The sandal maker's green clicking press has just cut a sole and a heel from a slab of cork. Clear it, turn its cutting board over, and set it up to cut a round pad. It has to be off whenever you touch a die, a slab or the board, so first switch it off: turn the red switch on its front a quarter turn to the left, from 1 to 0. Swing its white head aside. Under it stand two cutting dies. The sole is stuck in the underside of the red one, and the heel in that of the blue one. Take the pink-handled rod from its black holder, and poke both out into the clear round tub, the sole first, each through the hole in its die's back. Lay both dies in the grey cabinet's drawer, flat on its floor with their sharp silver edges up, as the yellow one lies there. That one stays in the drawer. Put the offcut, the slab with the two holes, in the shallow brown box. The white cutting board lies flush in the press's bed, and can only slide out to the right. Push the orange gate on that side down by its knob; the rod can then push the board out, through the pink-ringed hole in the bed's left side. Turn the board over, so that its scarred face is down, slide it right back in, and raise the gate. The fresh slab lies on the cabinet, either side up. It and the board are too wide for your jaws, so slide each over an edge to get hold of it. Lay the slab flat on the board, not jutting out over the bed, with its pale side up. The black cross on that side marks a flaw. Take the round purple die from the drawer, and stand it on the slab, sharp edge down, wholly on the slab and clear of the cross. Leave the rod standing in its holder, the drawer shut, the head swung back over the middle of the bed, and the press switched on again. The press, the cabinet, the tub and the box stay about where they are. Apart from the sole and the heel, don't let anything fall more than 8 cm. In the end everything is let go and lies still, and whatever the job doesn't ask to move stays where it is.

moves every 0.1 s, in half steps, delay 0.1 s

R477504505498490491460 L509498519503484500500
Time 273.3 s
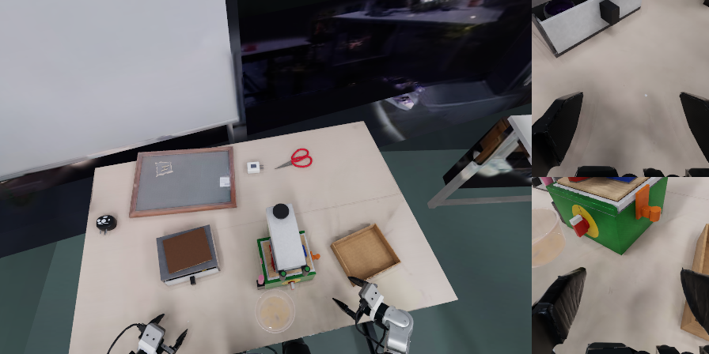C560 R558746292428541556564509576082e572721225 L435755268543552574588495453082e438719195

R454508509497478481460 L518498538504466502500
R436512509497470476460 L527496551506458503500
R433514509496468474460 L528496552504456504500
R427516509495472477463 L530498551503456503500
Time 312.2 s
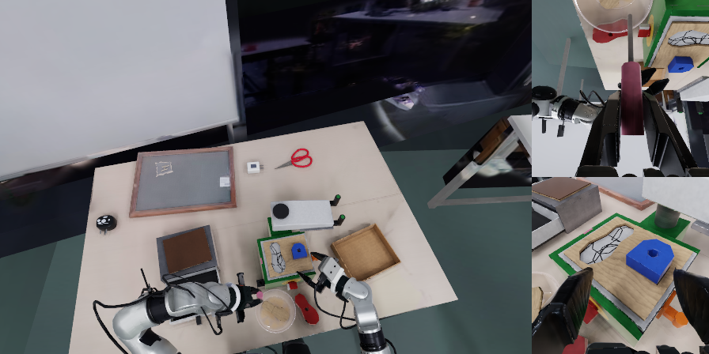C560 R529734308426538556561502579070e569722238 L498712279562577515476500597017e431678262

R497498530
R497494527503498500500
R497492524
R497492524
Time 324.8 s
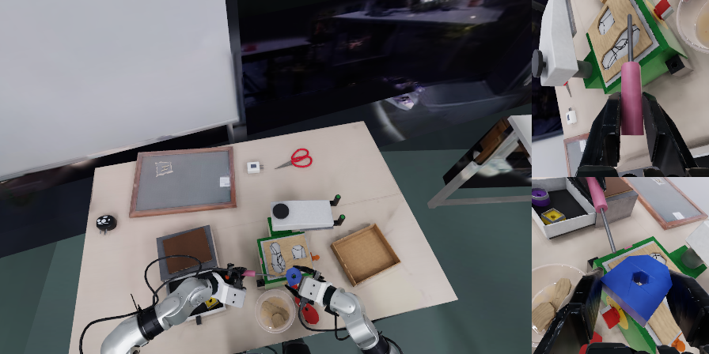C560 R518723295426546548540472588052e574716238 L486727298566564540483564425017e421696250

R509498510 L463526522482478489490
R509496510 L462528521482480489490
R509496510 L465526518483482491490
R508496509 L469520517485484492490
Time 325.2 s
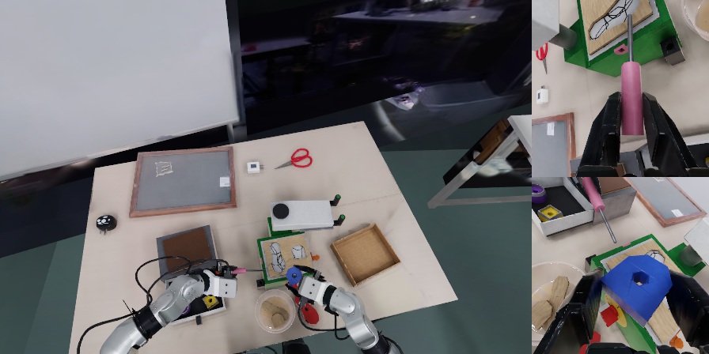C560 R518724296427547549540472587052e574715238 L479734302563566541499553415017e420697248

R505498506 L474520513485486492490
R504498504 L474522513485486492490
R503498503 L478518512488490492490
Re506490497 L487512506492494494490
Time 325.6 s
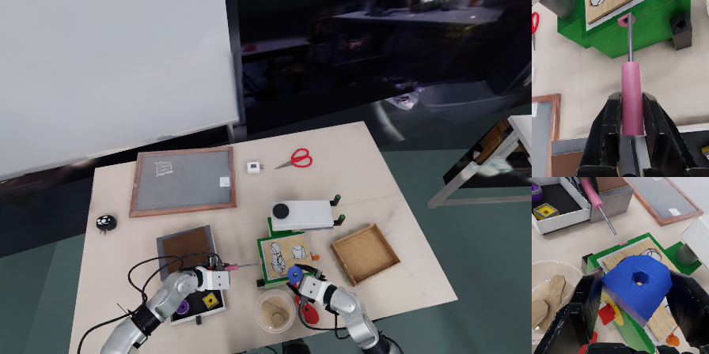C560 R519724296428547550541471587052e574715238 L473738304562568540509545411017e420699248

Re506490497 L498508507496496496490
L507506507
R493502495 L510508508499498496490
L507506510
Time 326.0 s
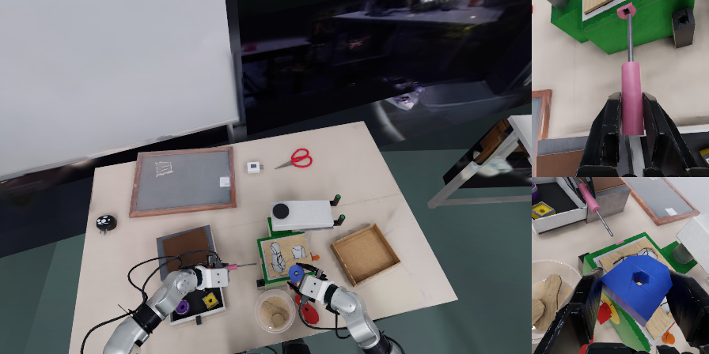C560 R519723297428547551541469586052e575714238 L473741305563568539512541410017e421701248

L508504512501496499490
L507502510
L501498507
L500494506
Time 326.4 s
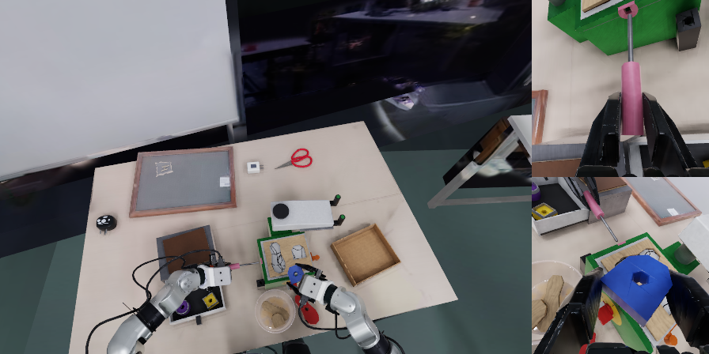C560 R519723297428547551541470586052e575714238 L474743306563568539514540409017e421702250

L501492504
L500492503
L500492503
L501492501
L501494501
L501496501
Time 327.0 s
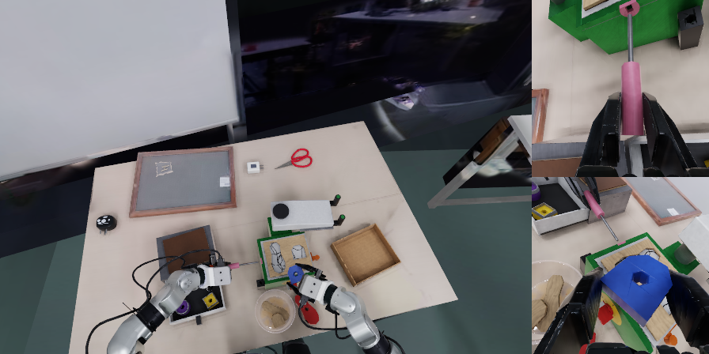C560 R519723297428547551541470586052e575714238 L474743306562567540514540410017e421702250

L500496503
hold
hold
hold
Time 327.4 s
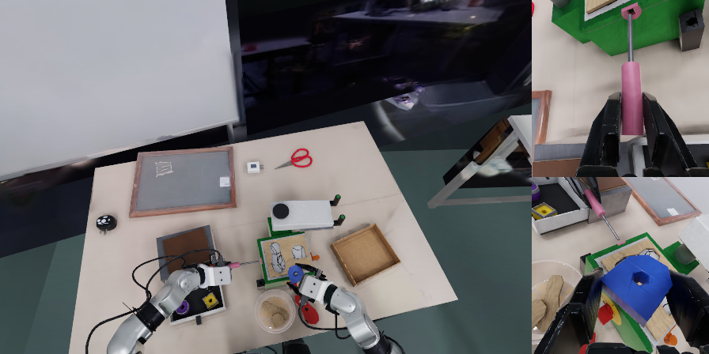C560 R519723297428547551541470586052e575714238 L474742307563567540514541410017e421702250

hold
L503504500497502500490
L508504500
L507504499
L503506497
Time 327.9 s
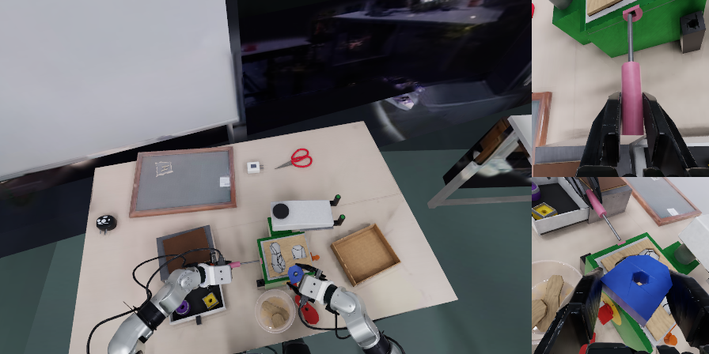C560 R519723297428547551541470586052e575714238 L475742307563567540513541410017e422703250

L502506496
L502506496
L500506497
L503504497
L501504499
hold
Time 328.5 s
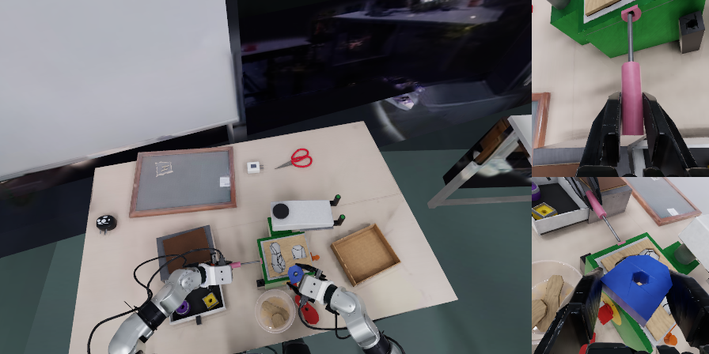C560 R519723297428547551541470586052e575714238 L475742307563567539513540409017e422703251

hold
hold
L503500500499500501490
L506500500
L507502502
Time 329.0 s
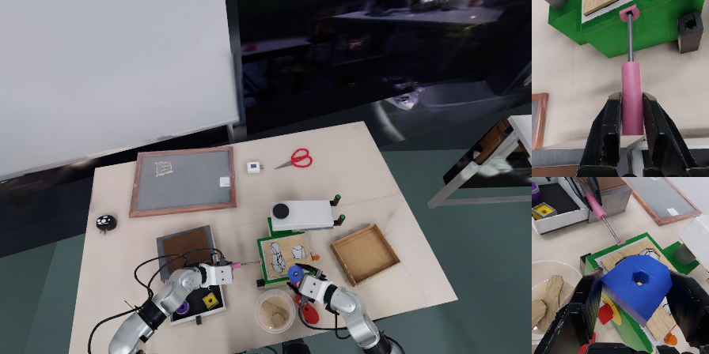C560 R519723297428547551541470586052e575714238 L476743307563568539513540409017e422703251

L511502501
L514504504500500497490
L514504504503500494490
L511506503502500493490
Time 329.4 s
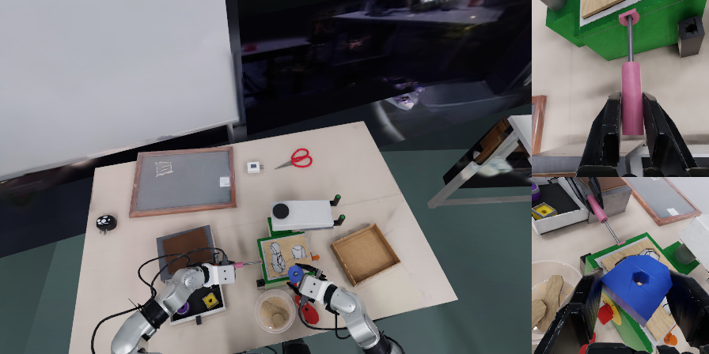C560 R519723297428547551541470586052e575714238 L478743307563567538513539409017e423704252

L511506503502500493490
L514506504502500493490
L514504504503500494490
L514504504503500494490
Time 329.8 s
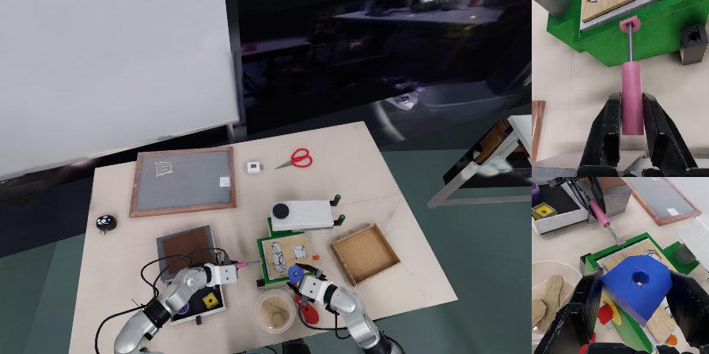C560 R519723297428547551541470586052e575714238 L480744308566564539515540409017e424706252

L515504502502500493490
L514504504
L514504504
L515502502500500497490
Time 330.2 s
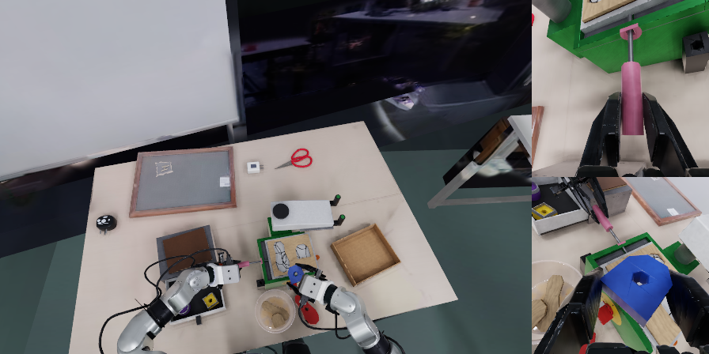C560 R519723297428547551541470586052e575714238 L482745308568562539516540410017e424708253

L515502502
L514502504502500496490
L515502502
L514500504
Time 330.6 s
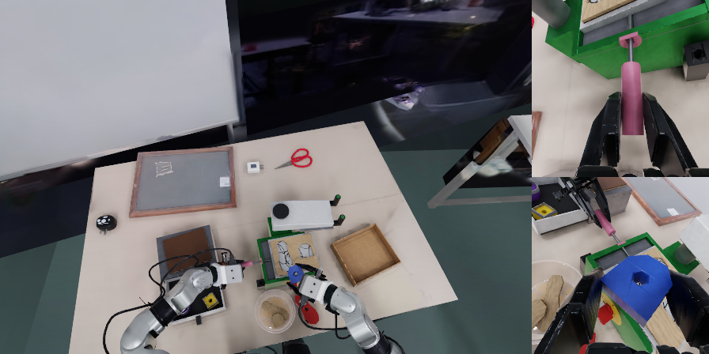C560 R519723297428547551541470586052e575714238 L485745309569561540517540410017e426709254

L515500502500500497490
L517500504
L515500502
L514500504503500497490
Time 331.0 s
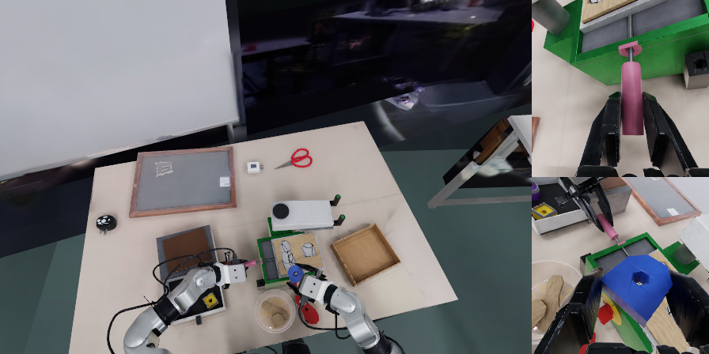C560 R519723297428547551541470586052e575714238 L487746309570560540517540410017e427710255

L515502505
L517502504502500496490
L510500502
hold
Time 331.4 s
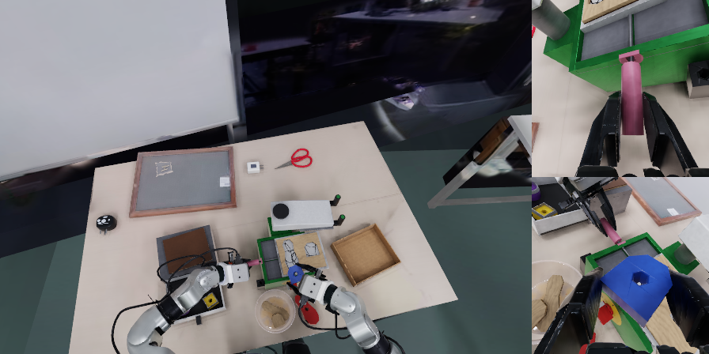C560 R519723297428547551541470586052e575714238 L490746310571558540518540410017e428711256

hold
hold
R500500500534478478490 L479496495500500503490
R500500500568456452490 L457492491498500507490
R504502502594442434490 L444488486498500513490
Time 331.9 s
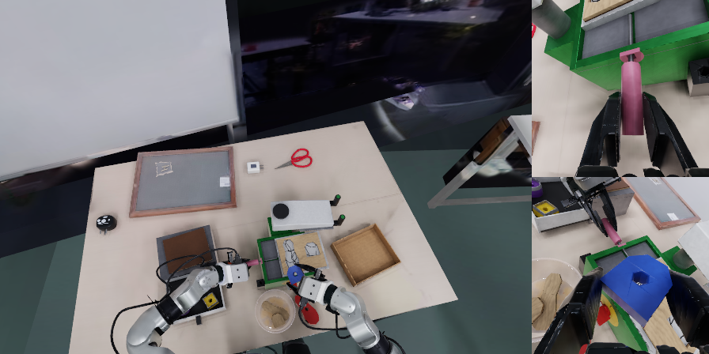C560 R519723297427547551533459585052e575713237 L488746310570559540517541410017e427710255

R499502499598436430490 L441484486495500515490
R499506496597436428490 L443482484496500514490
R499508496596436427490 L443482484497500511490
R500508497594438431490 L472458484509502513490
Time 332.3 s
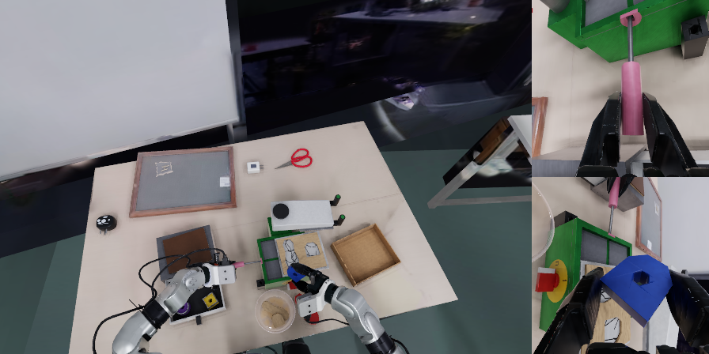C560 R519722297427546551480415548052e577711236 L476744307563567540514541410017e423704251

R501508499590442432490 L502434482521506514490
R503512497562460452490 L518442484518506511490
R504506499560462454490 L522444486519506509490
R504502502569458451490 L523438487522506512490
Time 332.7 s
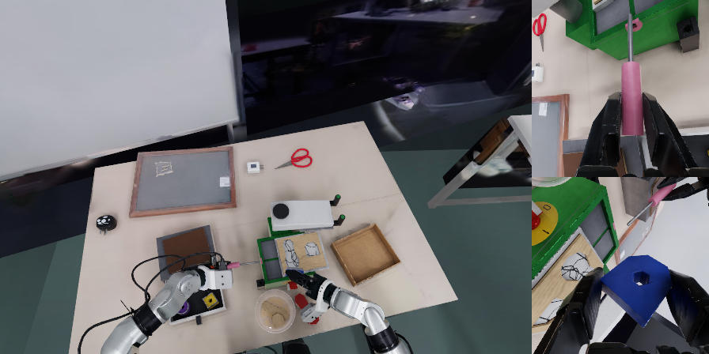C560 R518723297427546550443419492052e577709239 L475734305559567544507550414017e420697248

R506500503562462455490 L520442487522504512490
R506502503571458450490 L509470492538530530490
R504500502582450442490 L500494497556558550490
R505500506562466455490 L496502501573580566490
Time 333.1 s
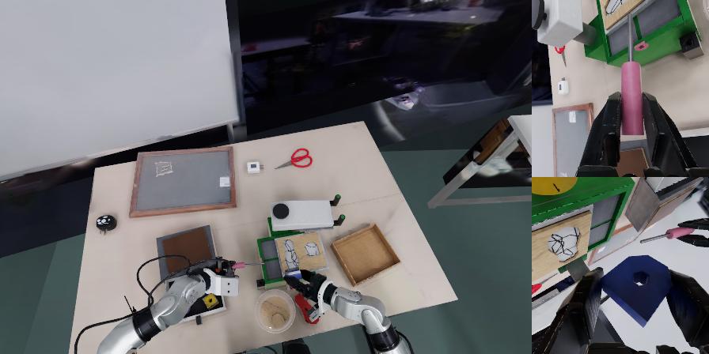C560 R518723296426546549433449447052e576709240 L479726303558565550491566425017e420694248

R507498507532486476490 L497506500574586570490
R501496504509498495490 L494508500576586572490e501506501
R500494503 L493508498576584572490e503508506
R500496503 L493506501577584570490
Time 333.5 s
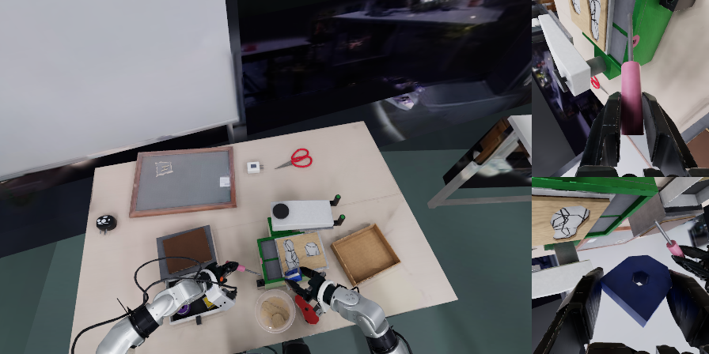C560 R519724296428548550433471432052e576710240 L480726302558565549436574479017e420693248

R500496503 L491502502577584570490
R500496503 L491506502574584570490
R500496503 L489508502573582572490
L517504495548564556490
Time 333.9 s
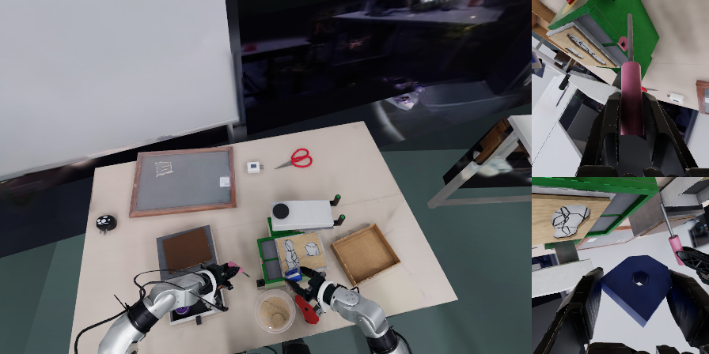C560 R519723296428547551433471431052e576710240 L480726302559564549420537548017e421693251

L546498488525544542490
L548498484505524523490
L536506481498516521490
L538506482496516520490
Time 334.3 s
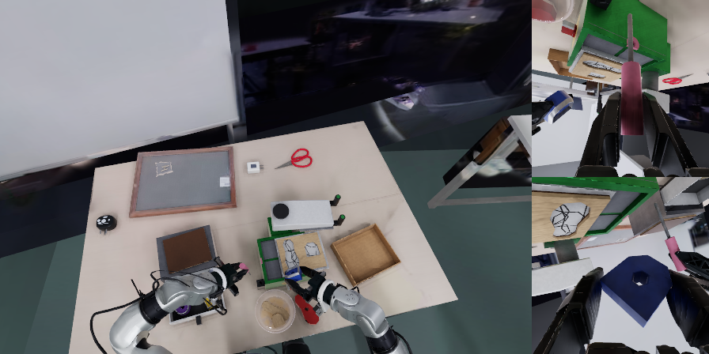C560 R519723297428547551433471431052e576710240 L487724301557569545432508573017e425693258

L543502482496518520490
L526506490495510515490
L519512491495506510490
L516516494497504508490
